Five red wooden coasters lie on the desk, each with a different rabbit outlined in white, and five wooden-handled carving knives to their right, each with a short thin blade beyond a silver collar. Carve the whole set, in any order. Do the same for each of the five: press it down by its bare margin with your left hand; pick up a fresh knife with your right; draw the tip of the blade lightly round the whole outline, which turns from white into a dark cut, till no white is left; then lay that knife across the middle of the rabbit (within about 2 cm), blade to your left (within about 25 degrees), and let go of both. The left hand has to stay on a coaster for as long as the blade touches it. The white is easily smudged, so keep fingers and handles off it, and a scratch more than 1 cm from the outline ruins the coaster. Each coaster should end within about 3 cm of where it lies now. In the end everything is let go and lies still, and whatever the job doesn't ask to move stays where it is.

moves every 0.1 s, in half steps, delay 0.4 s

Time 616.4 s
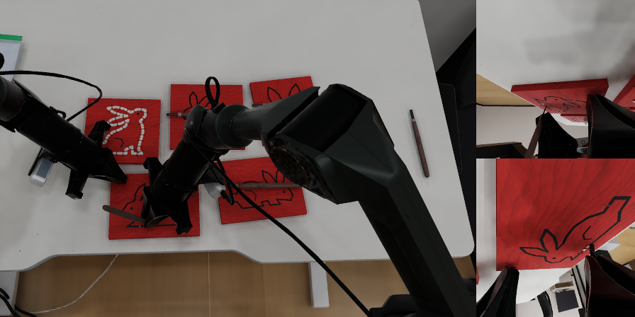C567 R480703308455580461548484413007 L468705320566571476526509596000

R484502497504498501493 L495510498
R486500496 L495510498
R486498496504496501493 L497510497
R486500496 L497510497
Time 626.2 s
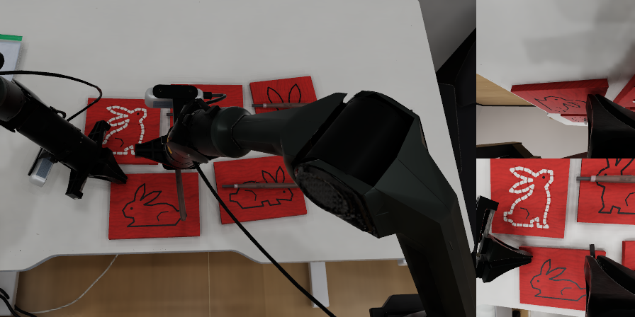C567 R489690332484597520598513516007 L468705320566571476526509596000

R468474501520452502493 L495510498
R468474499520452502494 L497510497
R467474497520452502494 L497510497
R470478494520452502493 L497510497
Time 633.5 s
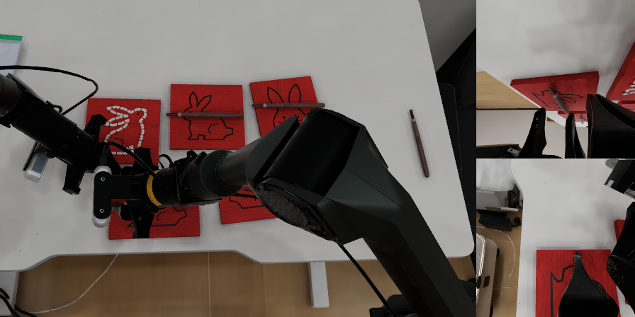C567 R467696313445583513493480598034 L467699323565574480524506597000

R603508593494534502500 L448480618510480499500
R601506587495532504500 L442498607506480500500
R603502582496532506500 L451518577501484502500
R605500582496532508500 L461530552499490503500
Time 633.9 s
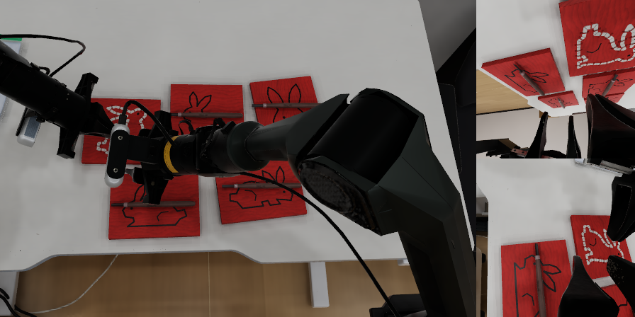C567 R475686327446581524507476597034 L465688338568573492519493598000

R609500574496532508500 L475528526496494501500
R611500569496532508500 L484522516498498501500
R616502563496532508500 L491508510
R616502559496534508500 L494500508
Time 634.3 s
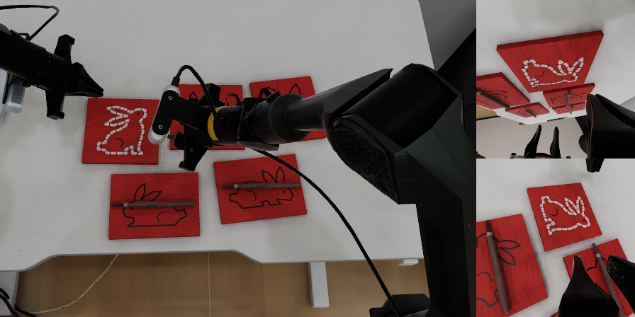C567 R492687343451581532526478594034 L456691357567574505506488599000

R620502551497534510500 L497492503
R622500546497534510500 L498488501
R624500539497534510500 L497486499
R627500536497534510500 L499486498
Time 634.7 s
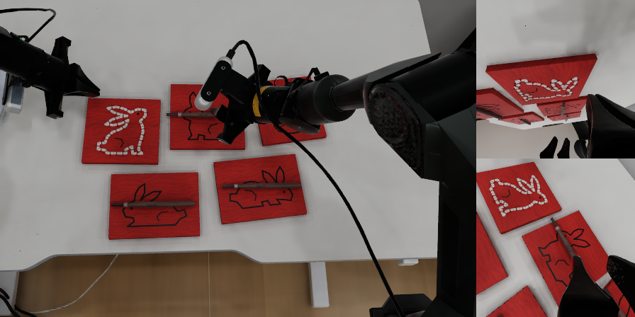C567 R510687356456580541544480588034 L454697360567574506503489599000

R628500527499534509500 L499486498
R628502521500534511500 L499486498
R630502514500534511500 L502486499
R631502511501534510500 L502488499
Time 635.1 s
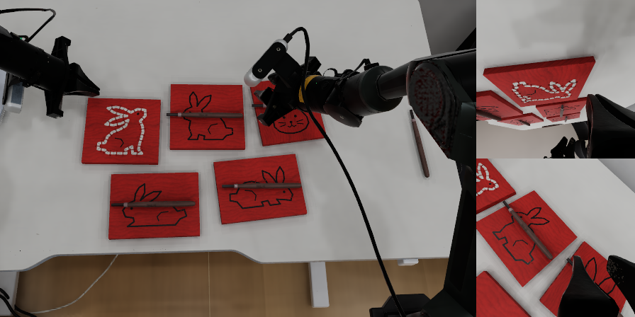C567 R531686365462579548561483577034 L453697361566575506503489599000

R632502502501536510500 L503490501
R630502496501536510500 L503494501
R629502488501536510500
R630502484501536510500
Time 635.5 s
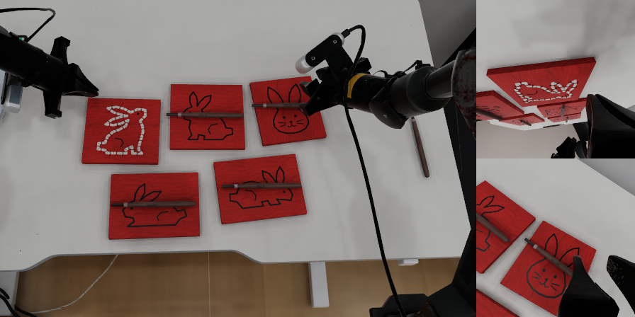C567 R553686370469577555576485563034 L453697360566575505504489599000

R629502476501536510500
R629502469502538512500
R623512459500536511500
R618518450499536509500
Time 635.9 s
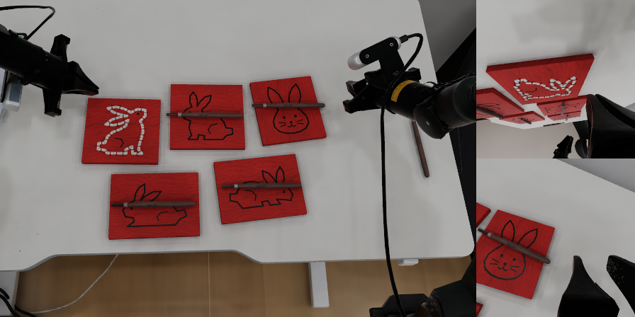C567 R575686371478576561588488546034 L453696360567574505504489599000

R585538451495528510500
R554558455494520513500
R524560466494512513500
R510552475496508512500
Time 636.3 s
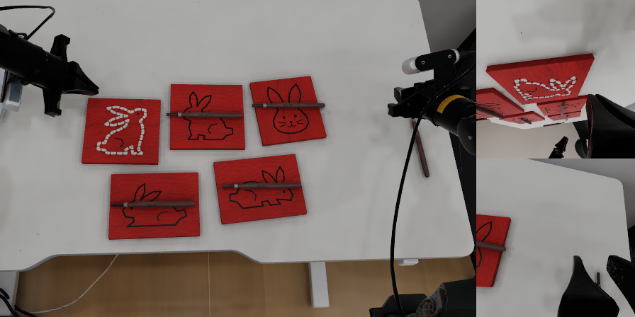C567 R597685367489574566596491526034 L453696360567574505504489599000

R504534486499506509500
R501522491500504506500
R501514496
R501510497
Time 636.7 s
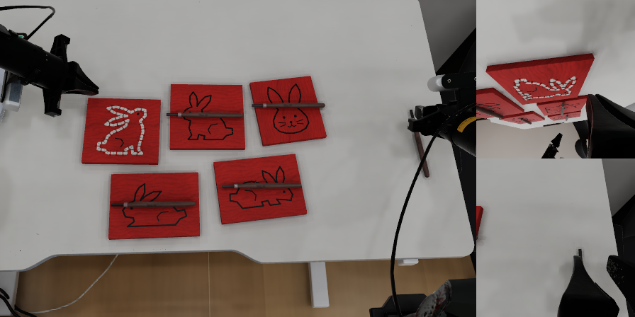C567 R607692361493576565599496515034 L453696360567574505504489599000

R499508498
R499508498
R497508499
R497508499
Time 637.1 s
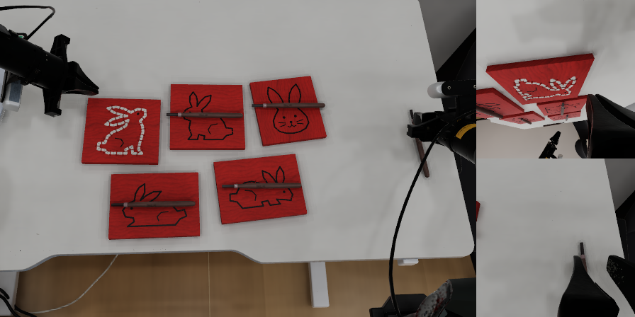C567 R608695360492576564599498514034 L453696360567574505504489599000

R499506498
hold
hold
hold
hold
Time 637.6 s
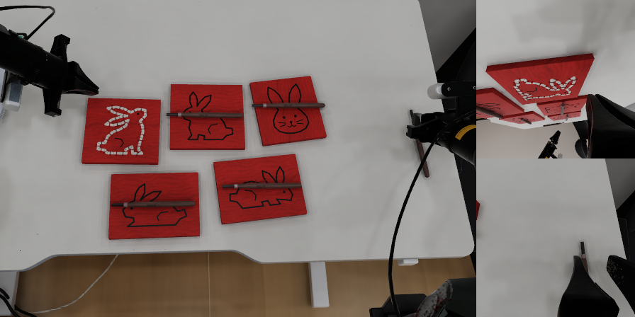C567 R607695360492576564599499513034 L453696360567574505504489599000

R501518515 L500516500
R500534525 L499530503501498502500
R499540532 L499540503
R495536529498496501500 L498544501
R494522519 L498534501
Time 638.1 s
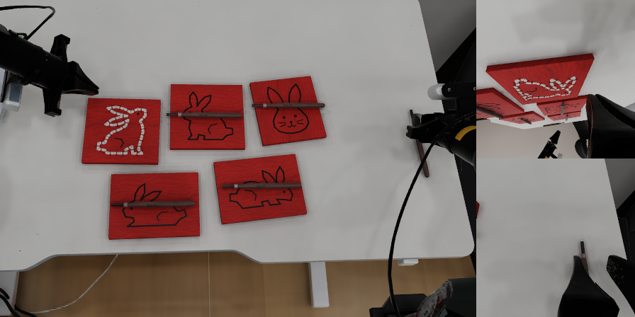C567 R608696360492576565599500513034 L453696360567574505504489599000

R494522506 L499530503
R493524498 L499528504
R492526496 L499528504
R493522498 L499528503
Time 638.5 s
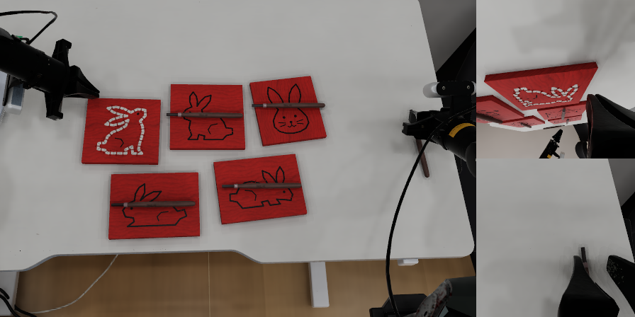C567 R609702364492575565599500512034 L453700360566575505504490599000

R494518502 L499528503
R495516504 L499528503
R495510504 L499524503
R494504502 L498522501
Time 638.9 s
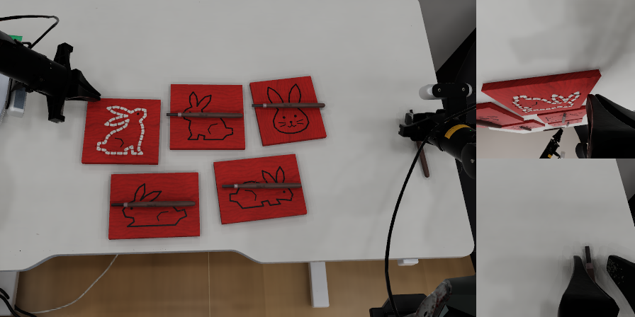C567 R608705364491576564599501513034 L453702360566575505504489599000

R494500502 L499522503
R495498504 L499520503
R494498502 L498516501
R494500502 L498514501
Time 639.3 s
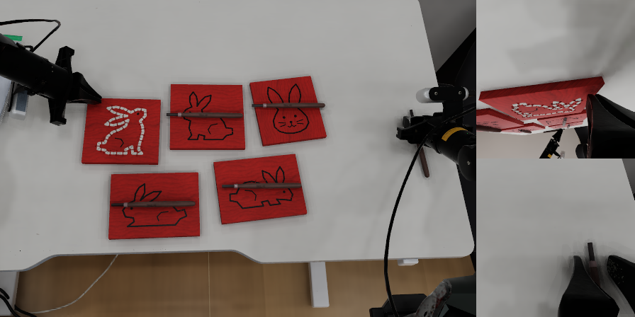C567 R608708364491576564599501513034 L453705360566575505504489599000

R496500501 L498514501
L498514501
L497514499
L497514499
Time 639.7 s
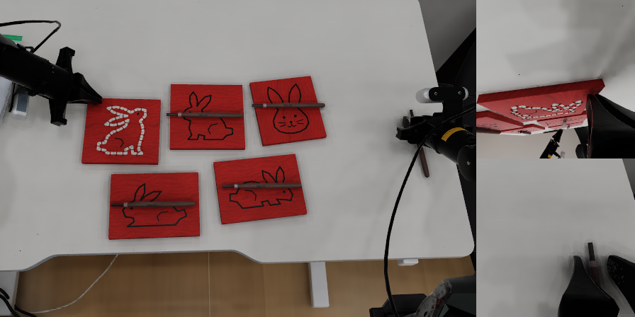C567 R608708364491576564599500513034 L453705361566575505504489599000

L497514499
L499512496
L499512496
L499510496
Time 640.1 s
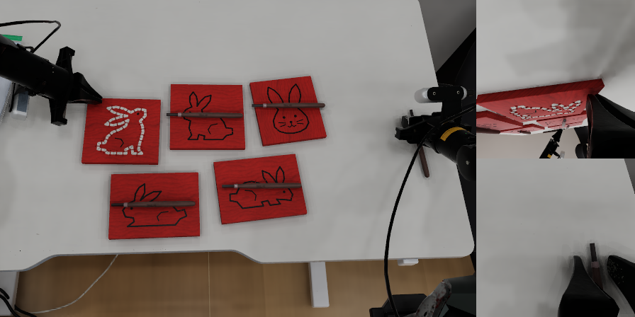C567 R608708364491576564599500514034 L453705361567574506504489599000

L499510496
L499510496
L499510496
L499510496
L499510496
L499510496
L499510496
L499510496
R500500500500500500466 L499510496
R500500500500500500466 L499510496
R500500500500500500480 L499510496
R500500500500500500493 L499510496
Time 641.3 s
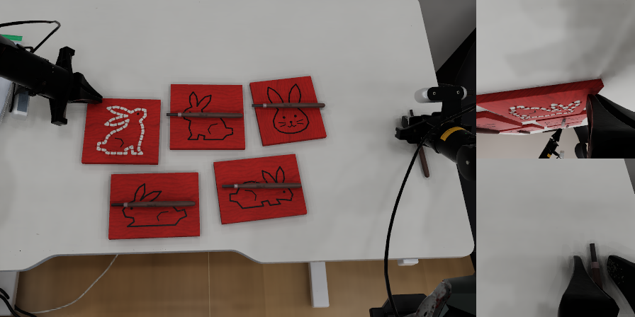C567 R608708364491576564599500514034 L453706361567574506504489599000

R500500500500500500493 L499510496
R500500500500500500493 L499510496
L499510496
L499510496
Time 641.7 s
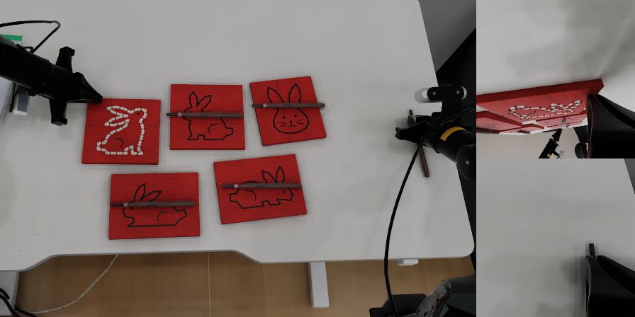C567 R608708364491576564599500514007 L453706361567574506504489599000

L499510496
L499510496
L499510496
L499510496
L499510496
L499510496
L499510496
L499510496
L499510496
L499510496
L499510496
R500474500 L499510496
R500450500 L499510496
R510410503501502491493 L499510496
R518386504503502484493 L499510496
R508398510500494475493 L499510496
R491420518495484468493 L499510496
R471458519489476463493 L499510496
R459480521487472464493 L499510496
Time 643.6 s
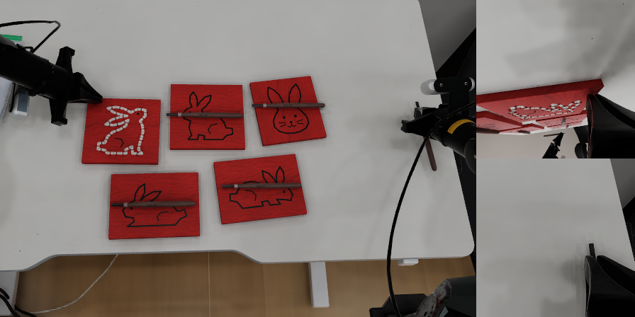C567 R609699366493575565599497514007 L453706361567574506504489599000

R456492524487470464493 L499510496
R455494529488468466493 L499510496
R451492530488468466493 L499510496
R449492529489466468493 L499510496
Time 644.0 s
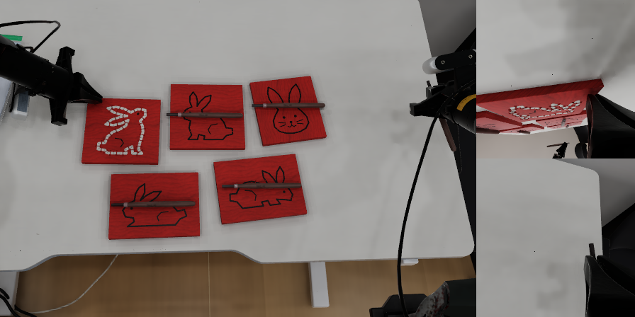C567 R607687369499577564595481524007 L453706361567574506504489599000

R445492526489466468493 L499510496
R442494523489466470493 L499510496
R437494520489464470493 L499510496
R434496517489466470493 L499510496
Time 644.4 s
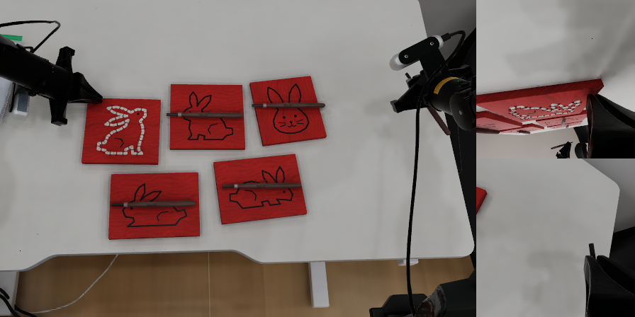C567 R598688374501581559583466544007 L453706361567574506504489599000

R431496514488464472493 L499510496
R427498511488464472493 L499510496
R426500507488464472493 L499510496
R425502503488462472493 L499510496
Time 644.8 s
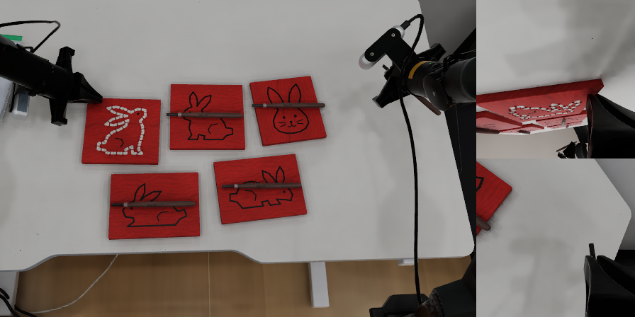C567 R588688378502583555565456562007 L453706361567574506504489599000

R423504498488462472493 L499510496
R422506496488460472493 L499510496
R421504494488460472493 L499510496
R423504491488462472493 L499510496
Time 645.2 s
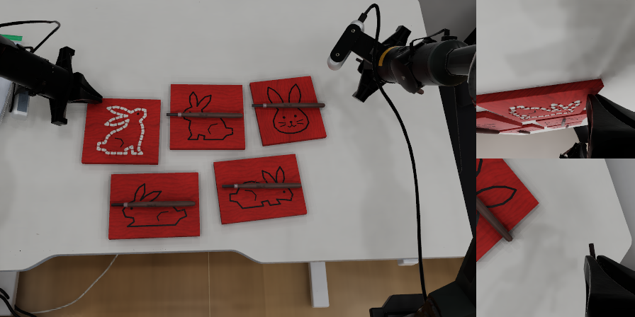C567 R575687380503585552543452576007 L453706361567574506504489599000

R421504487487462475493 L499510496
R420504484487462475493 L499510496
R419504480489462474493 L499510496
R417504476489462474493 L499510496
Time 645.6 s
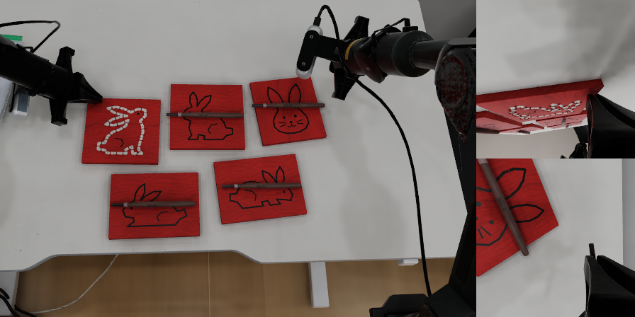C567 R561687380503587549516451586007 L453706361567574506504489599000

R418504472489462474493 L499510496
R421504468488458472493 L499510496
R421504462487460475493 L499510496
R420506458488460477493 L499510496
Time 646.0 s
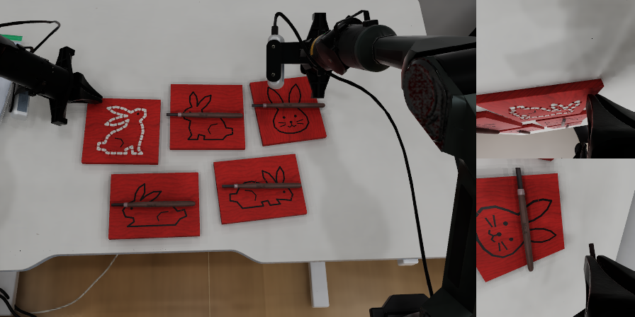C567 R547687379503589546490455589007 L453706361567574506504489599000

R419506452486460477493 L499510496
R421506450486460477493 L499510496
R421506445486460479493 L499510496
R422506443486460479493 L499510496
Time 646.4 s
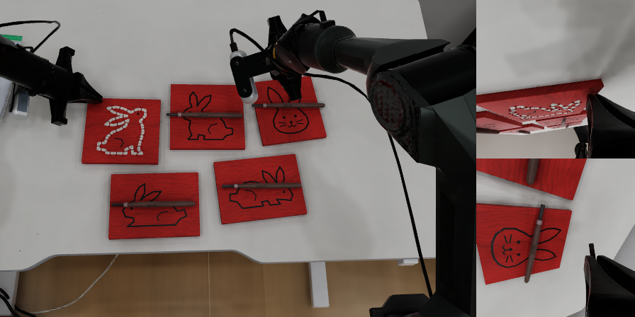C567 R533687375504590543462462584007 L453706361567574506504489599000

R425504437484458480493 L499510496
R426504435484458480493 L499510496
R429504430485458482493 L499510496
R430506427485458482493 L499510496
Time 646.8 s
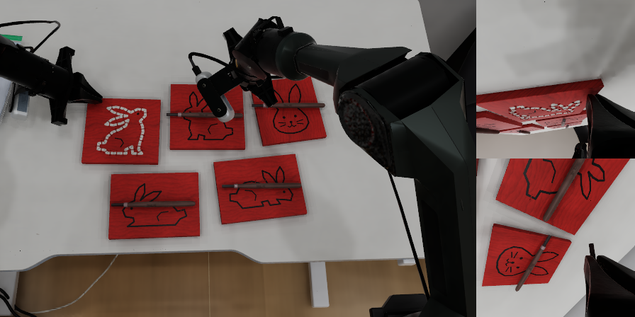C567 R519687368504592539439471574007 L453706361567574506504489599000

R425504425488458483493 L499510496
R420502424491460486493 L499510496
R406504427496464495493 L499510496
R397508430498470501493 L499510496
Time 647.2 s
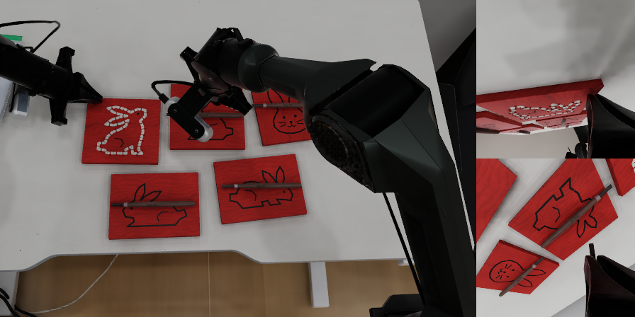C567 R506687359502594534420481557007 L453706361567574506504489599000

R414522441499478503493 L499510496
R434534451499484503493 L499510496
R460536465498490501493 L499510496
R472530476499492503493 L499510496
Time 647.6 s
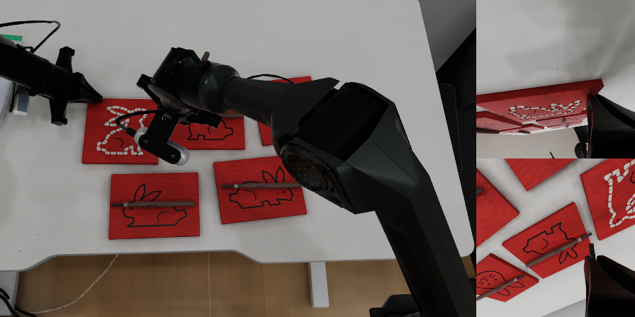C567 R491687348499595532408486537007 L453706361567574506504489599000

R482518485 L499510496
R488510491 L499510496
R495504493 L499510496
R498502494 L499510496
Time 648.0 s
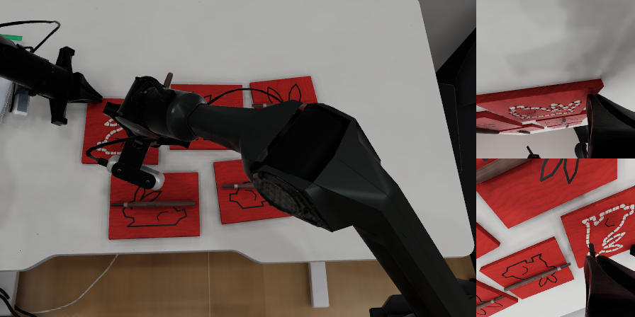C567 R480692340494595531405485528007 L453706361567574506504489599000

L499510496
L499510496
L499510496
L499510496
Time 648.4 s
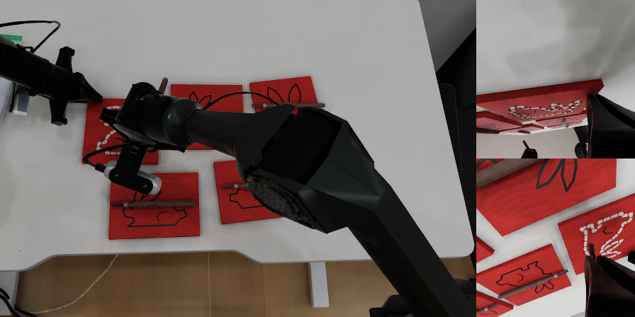C567 R478694339492595531405484526007 L453706361567574506504489599000

L499510496
L499510496
L499510496
L499510496
L499510496
L499510496
L499510496
R499516503499500498493 L499510496
R495528504499500496493 L499510496
R495528504 L499510496
R501524502 L499510496
R501520502 L499510496
R501520502 L499510496
R499520503 L499510496
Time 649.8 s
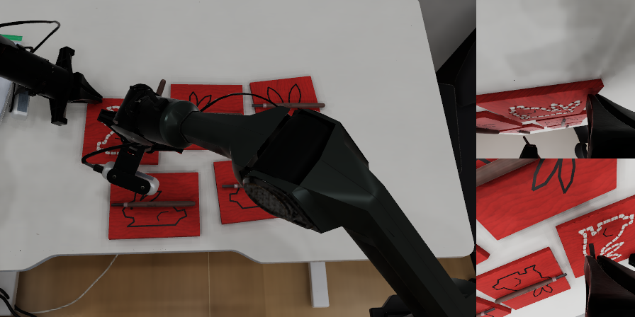C567 R477697340493595531405484526007 L453706361567574506504489599000

R499516503499500498493 L499510496
R499514503 L499510496
R500512500 L499510496
R502514499499498498493 L499510496
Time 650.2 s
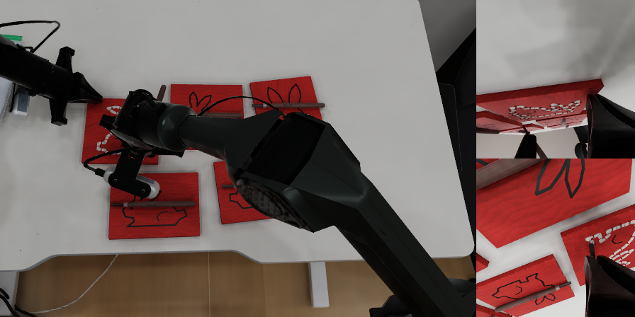C567 R478701339494595530405486527007 L453706361567574506504489599000

R502510499 L499510496
R502508499 L499510496
R504508499 L499510496
R504508499 L499510496
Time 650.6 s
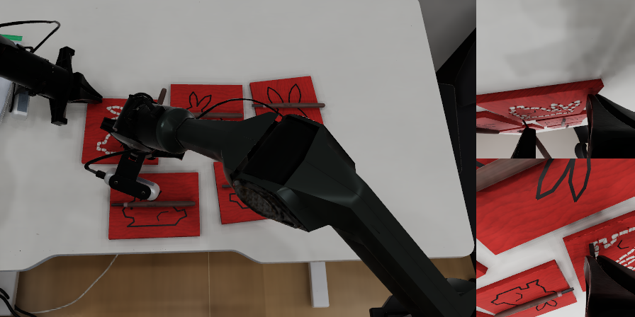C567 R478703339495595529405487527007 L453705361567574506504489599000

R504508499 L499510496
R504508499 L499510496
R504508499 L499510496
R504508499 L499510496
R502506499 L499510496
R502506499 L499510496
R504506499 L499510496
R502506499 L499510496
R502506499 L499510496
R502506499 L499510496
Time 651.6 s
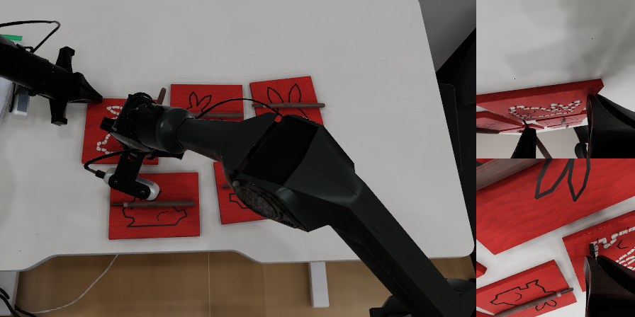C567 R478703339495595529405487527007 L453705361567574506504489599000

R502506499 L499510496
R502504499 L499510496
R502504499 L499510496
R502504499 L499510496
R502504499 L499510496
R502504499 L499510496
R502504499 L499510496
R502504499 L499510496
R497502499 L499510496
R494500500501500502493 L499510496
R489502498 L499510496
R483504495501498504493 L499510496
R481504494 L499510496
R479502495501496504493 L499510496
R476502493502496506493 L499510496
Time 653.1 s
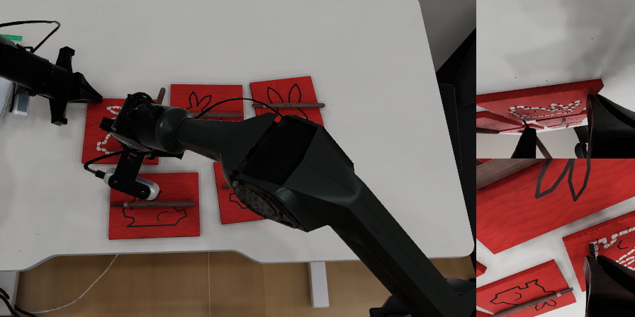C567 R478703339496595529404487527007 L453705361567574506504489599000

R476504493502496506493 L499510496
R476504492502496506493 L499510496
R473502490502496506493 L499510496
R473502490502496506493 L499510496
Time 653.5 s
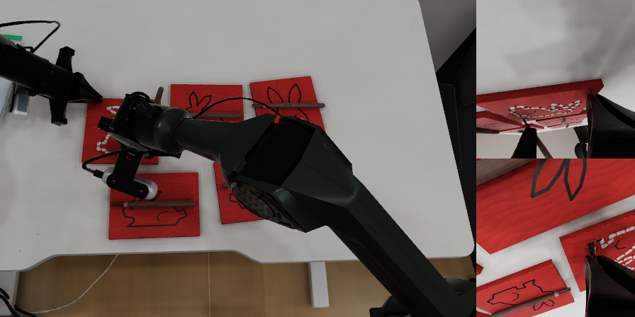C567 R477703340495595530404487526007 L453705361567574506504489599000

R473504490500496506493 L499510496
R475502490500498506493 L499510496
R479504488 L499510496
R481502490 L499510496
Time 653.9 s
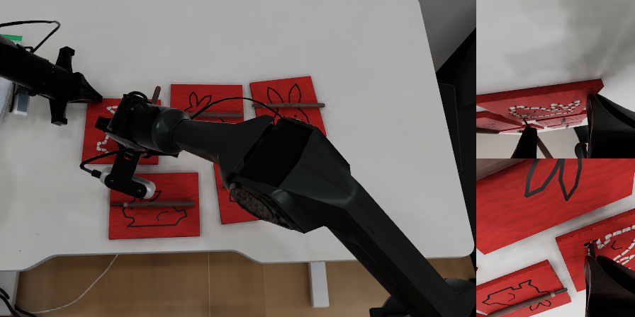C567 R476703340494595531404486525007 L453705361567574506504489599000

R483500489 L499510496
R492490494 L499510496
R497478499499502504493 L499510496
R497482499 L499510496
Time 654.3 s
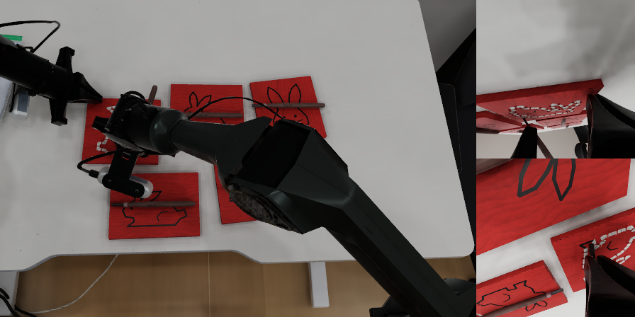C567 R474703340493595531404485524007 L453705361567574506504489599000

R497486499 L499510496
R497494499 L499510496
R497500499 L499510496
R499502503 L499510496
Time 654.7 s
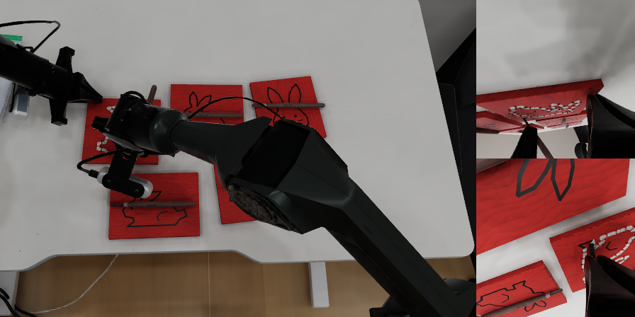C567 R474703340493595532404485524007 L453705361567574506504489599000

R499504504 L499510496
R500504506499504503493 L499510496
R499504509499506504493 L499510496
R498504511499506504493 L499510496
R500504513499506504493 L499510496
R501502515501504504493 L499510496
R501504515 L499510496
R501504515501504504493 L499510496
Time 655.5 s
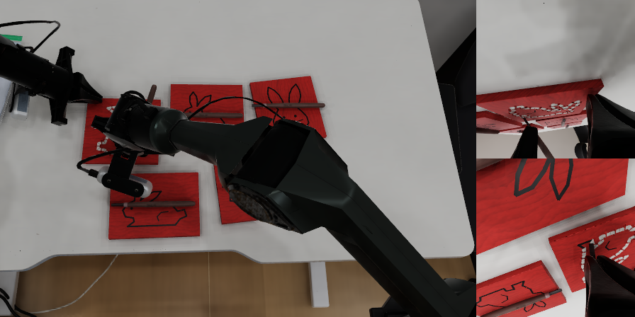C567 R474703341492595532404484524007 L453705361567574506504489599000

R502504516501506504493 L499510496
R504502511 L499510496
R504500511 L499510496
R498488511501504504493 L499510496
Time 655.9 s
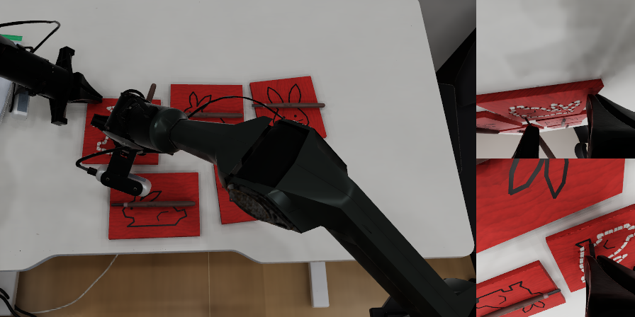C567 R473703341492594532404483525007 L453705361567574506504489599000

R493478511502502506493 L499510496
R493482511502502506493 L499510496
R493486511502502506493 L499510496
R493494511 L499510496
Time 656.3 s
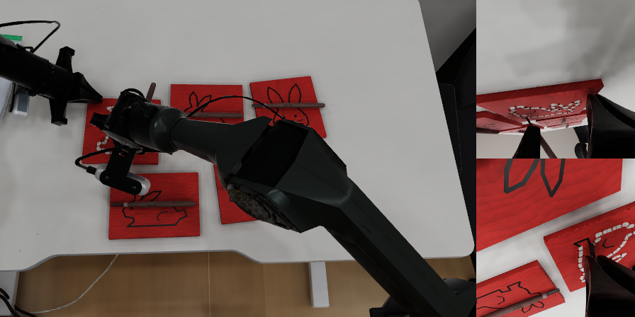C567 R473703342491594532405483525007 L453705361567574506504489599000

R493500509 L499510496
R491504505501502504493 L499510496
R491506503 L499510496
R488506496 L499510496
R488504491499498503493 L499510496
R490506491 L499510496
R488504489 L499510496
R485504488 L499510496
